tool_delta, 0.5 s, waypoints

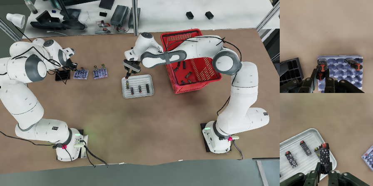R -94 995 602, -38 91 -19, -88 -28 39, 19. L -577 1106 715, 5 100 7, 100 -5 -7, 20. Camera 1166, -1 91 41, 100 1 0

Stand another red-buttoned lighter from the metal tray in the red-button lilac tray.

R541576474476548563481 L496496485503501500514
